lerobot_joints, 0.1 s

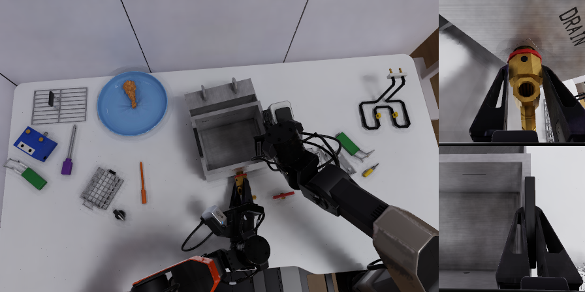R joints 35 104 -74 10 -20 18, 399 -117 147, 76 13 -64, 15 -99 -2, 8. L joints -74 131 -49 -66 65 -71, 281 -47 56, 98 -11 -19, 9 -58 81, 30. Camera 168 20 837, 27 -3 -96, -10 -100 0
{"right_j1.pos": 35.4, "right_j2.pos": 104.0, "right_j3.pos": -73.8, "right_j4.pos": 9.9, "right_j5.pos": -20.3, "right_j6.pos": 18.3, "right_grip.pos": 9, "left_j1.pos": -73.8, "left_j2.pos": 131.4, "left_j3.pos": -49.0, "left_j4.pos": -66.2, "left_j5.pos": 65.2, "left_j6.pos": -70.6, "left_grip.pos": 32}

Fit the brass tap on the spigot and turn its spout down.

{"right_j1.pos": 35.5, "right_j2.pos": 105.4, "right_j3.pos": -73.0, "right_j4.pos": 11.5, "right_j5.pos": -19.3, "right_j6.pos": 18.0, "right_grip.pos": 0, "left_j1.pos": -73.8, "left_j2.pos": 131.5, "left_j3.pos": -49.0, "left_j4.pos": -66.4, "left_j5.pos": 65.3, "left_j6.pos": -70.5, "left_grip.pos": 0}
